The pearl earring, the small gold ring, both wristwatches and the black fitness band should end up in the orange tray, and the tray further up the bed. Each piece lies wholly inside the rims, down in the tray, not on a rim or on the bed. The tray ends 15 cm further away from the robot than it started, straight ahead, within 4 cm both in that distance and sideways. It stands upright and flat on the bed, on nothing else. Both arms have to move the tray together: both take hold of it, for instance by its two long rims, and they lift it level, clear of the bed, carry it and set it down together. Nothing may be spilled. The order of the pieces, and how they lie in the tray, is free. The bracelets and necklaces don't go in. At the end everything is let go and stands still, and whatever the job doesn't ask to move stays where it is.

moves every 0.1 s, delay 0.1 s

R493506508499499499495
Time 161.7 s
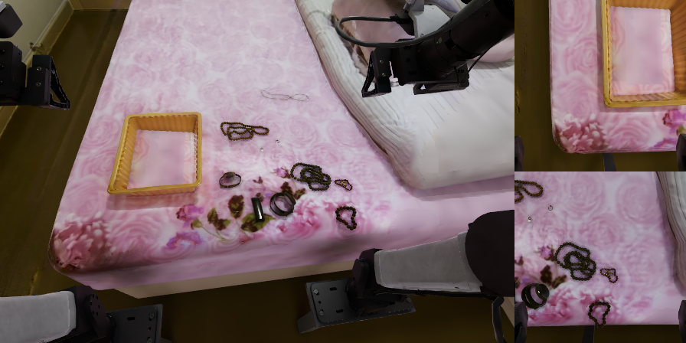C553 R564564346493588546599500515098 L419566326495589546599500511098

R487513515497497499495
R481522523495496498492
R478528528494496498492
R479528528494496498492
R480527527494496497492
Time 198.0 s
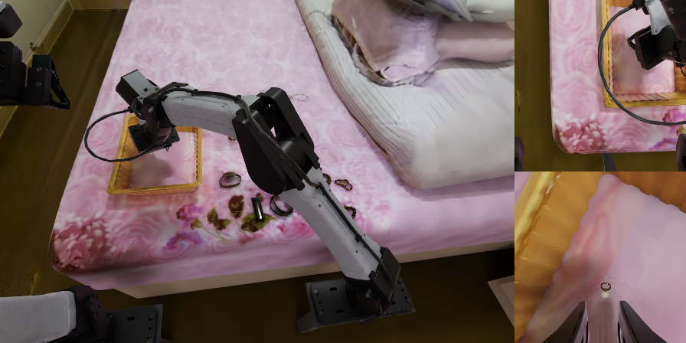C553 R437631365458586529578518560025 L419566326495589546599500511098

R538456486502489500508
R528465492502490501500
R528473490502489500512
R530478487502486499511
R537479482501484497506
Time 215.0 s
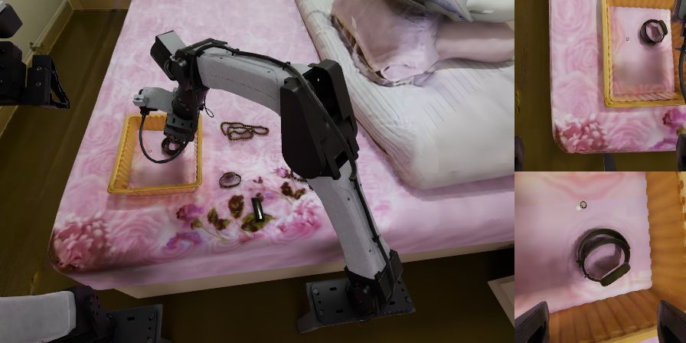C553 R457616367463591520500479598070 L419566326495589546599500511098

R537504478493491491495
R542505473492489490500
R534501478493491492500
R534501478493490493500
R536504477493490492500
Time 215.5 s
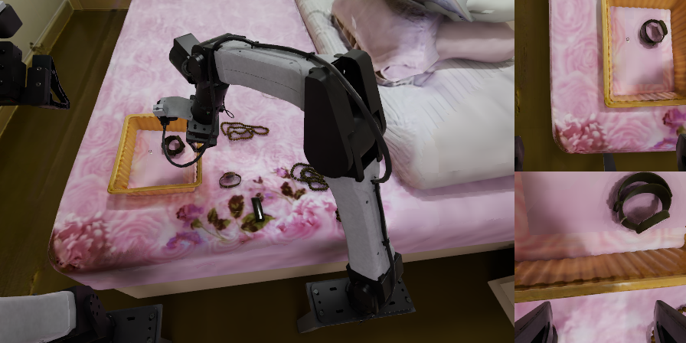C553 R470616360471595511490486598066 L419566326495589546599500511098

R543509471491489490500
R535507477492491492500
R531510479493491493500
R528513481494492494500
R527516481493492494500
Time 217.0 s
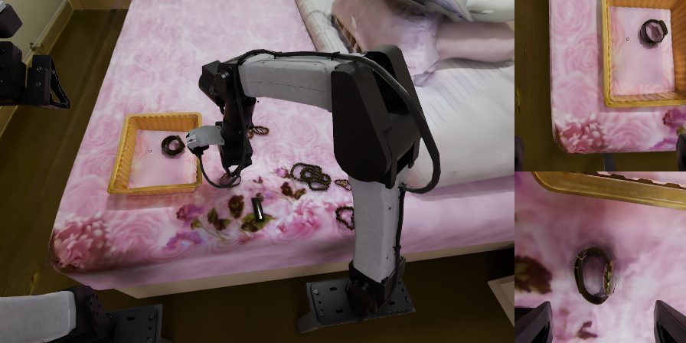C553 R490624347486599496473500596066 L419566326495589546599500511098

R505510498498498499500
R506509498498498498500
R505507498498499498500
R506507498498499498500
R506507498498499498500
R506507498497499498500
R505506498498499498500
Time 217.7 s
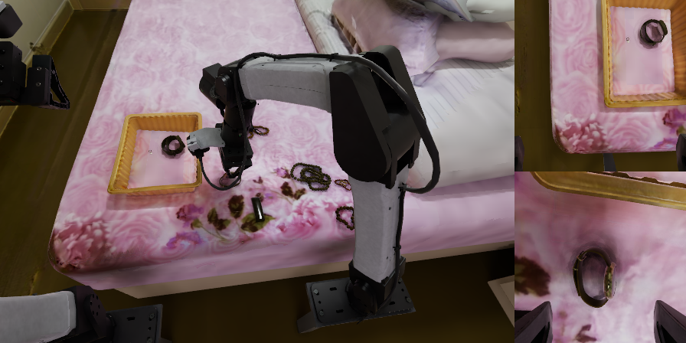C553 R490625347486599496472500596066 L419566326495589546599500511098

R504505498
R503505497
R503505497
R503505498
R502504498
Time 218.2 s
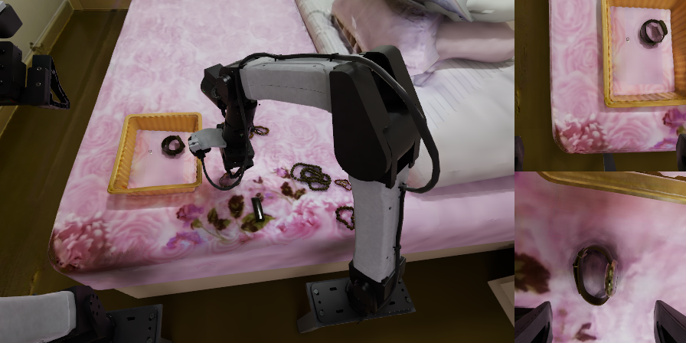C553 R491626346487599496471500596066 L419566326495589546599500511098

R501503499
R501503499
R500503500
hold
hold
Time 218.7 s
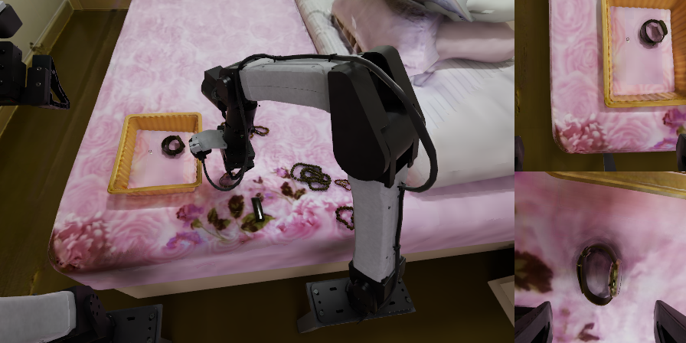C553 R492627346488599495471502596066 L419566326495589546599500511098

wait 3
R499508500
R498517499500501501500
R498516499
R497518500
R494516502
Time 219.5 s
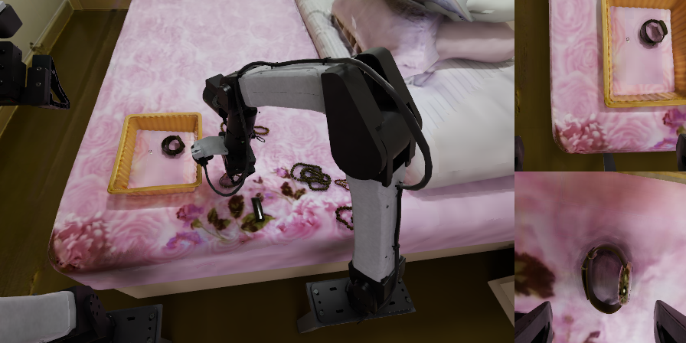C553 R493631345489599493471504596066 L419566326495589546599500511098

R493516502502502502500
R494512502
R494510502
R494508502
R495509502
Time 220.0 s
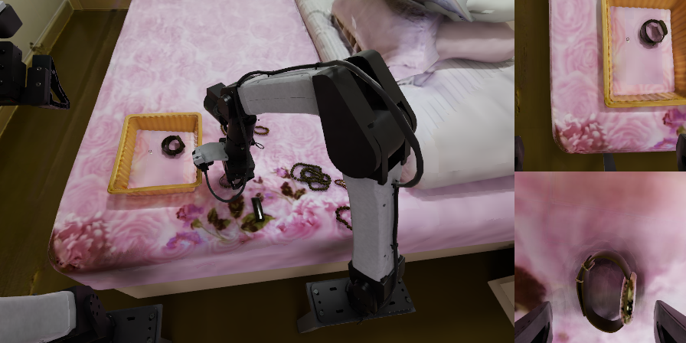C553 R492636345489599493472503596066 L419566326495589546599500511098

R495510501
R496511501
R496510501
R496507501501501501495
R495504501501501501495
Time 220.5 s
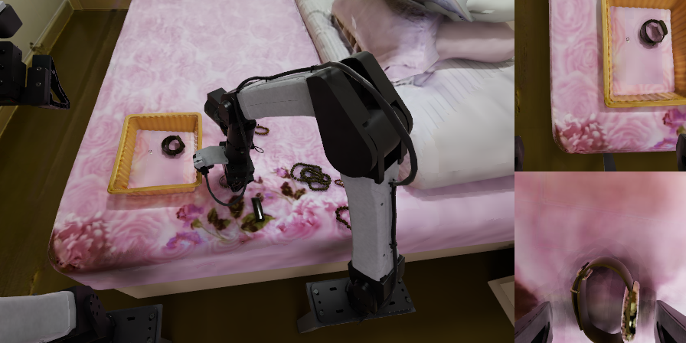C553 R492639345489599494472503596065 L419566326495589546599500511098

R495502500501501501492
R496502500501501501492
R496502501501501501492
R496502501501501501492
R497501500500501501492
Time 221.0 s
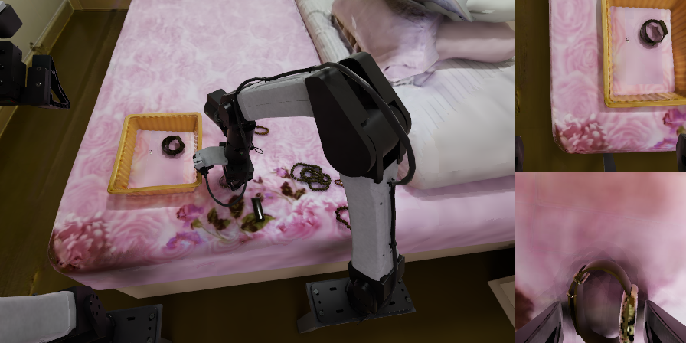C553 R492640346488599494472502596052 L419566326495589546599500511098

R499501500500500501492
R499501499500500500492
R499500499500500500492
R499500500500500500492
R499500500500500500492
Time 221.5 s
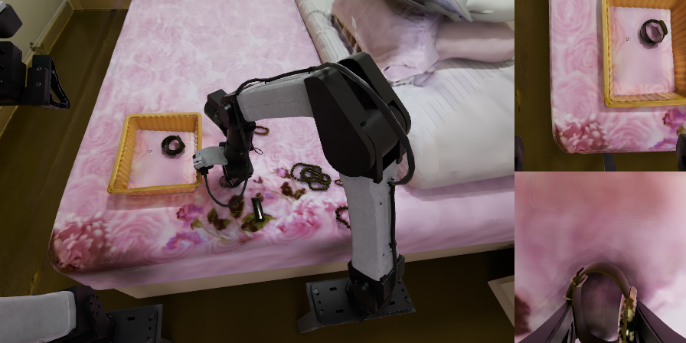C553 R492640346488599495473502596037 L419566326495589546599500511098

R499500500500499500492
R499500500500499500492
R499499500500499500495
R499499500500499500495
R499499500500499500506
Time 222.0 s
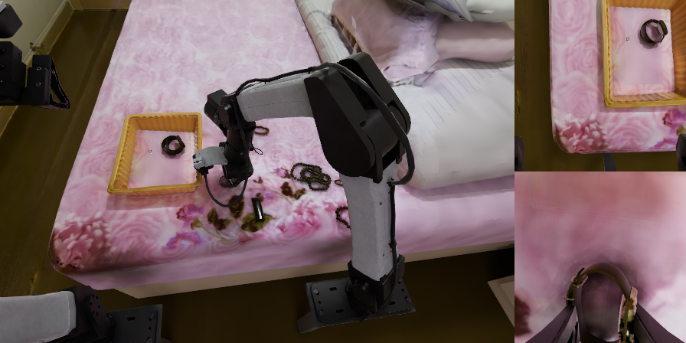C553 R492640346488599495473502596034 L419566326495589546599500511098

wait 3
R503490499
R506480499
R505460499500501501500
R502441500
R483430504503504503500
R467427505504506504500
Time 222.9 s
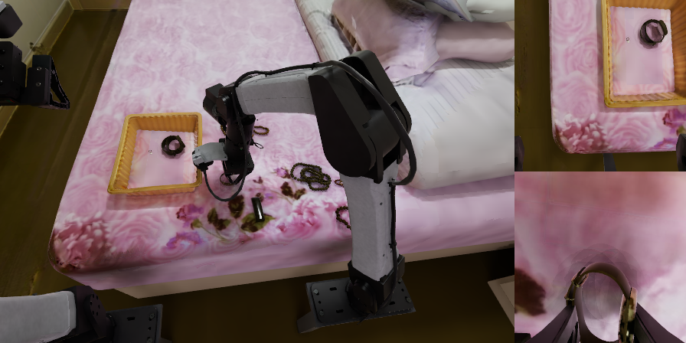C553 R492634346490599492473505596034 L419566326495589546599500511098

R460445502502507503500
R461469497499508501500
R468493495496510497500
R484504495495509495500
R481504499497509497500
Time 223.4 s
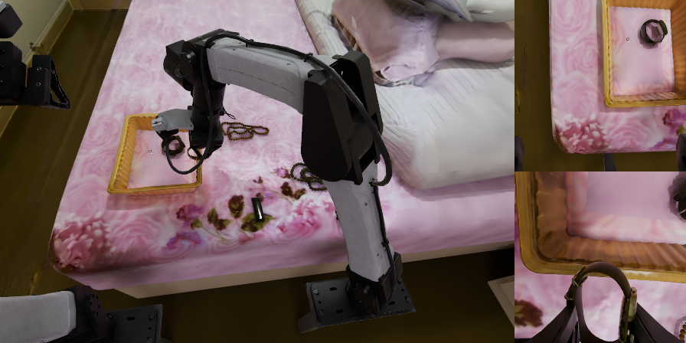C553 R473617349483599498477498597033 L419566326495589546599500511098

R475502502499509499500
R464504506501509501500
R474504503501507501500
R482515501500507500500
R488522502500508500500
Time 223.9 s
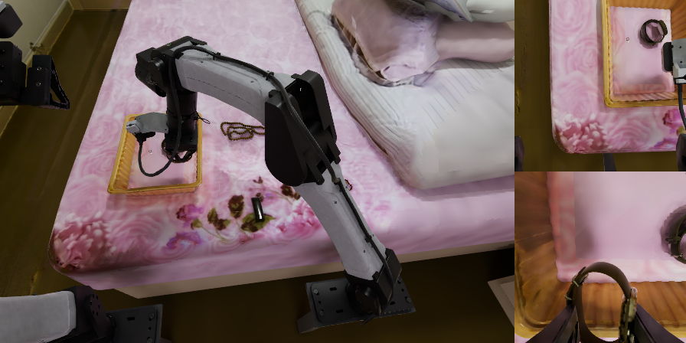C553 R461621349484599498483499599033 L419566326495589546599500511098

R485526506501508501500
R487521506502506501500
R490521505502505501500
R494518505502504502500
R496517506502504502500
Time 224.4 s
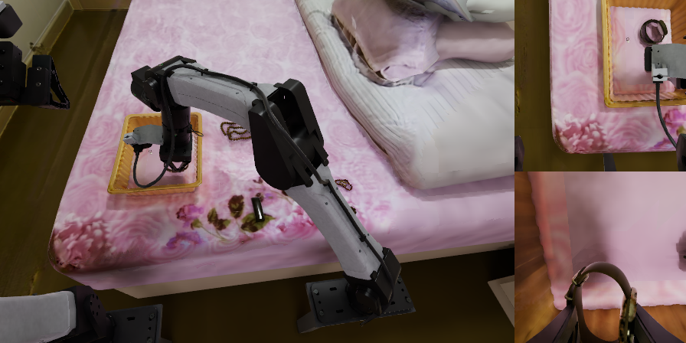C553 R458630349485599497488501599033 L419566326495589546599500511098

R497516505502503502500
R496512506503503502500
R496510506502503502500
R497509505502503502500
R497509505502502502500
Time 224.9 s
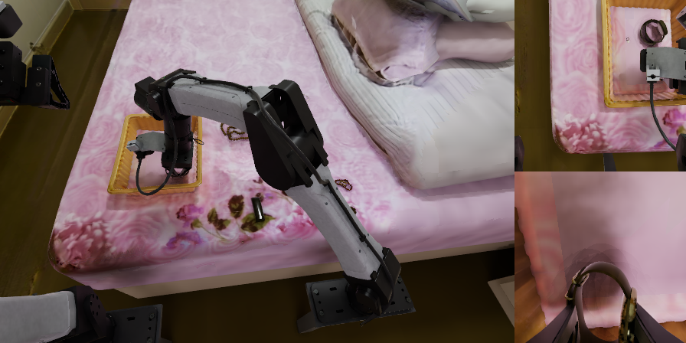C553 R457635349485599498490501600033 L419566326495589546599500511098

R499511503
R498509504
R498506504
R498504504
R499503503
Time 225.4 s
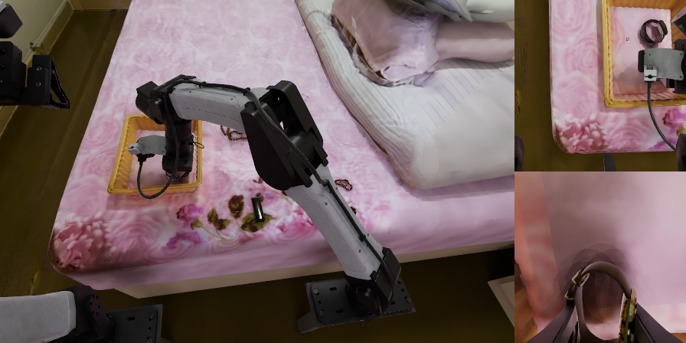C553 R457638349484599499490500600033 L419566326495589546599500511098

R500503502
R501503502
R501503502
R500501502
R499499503
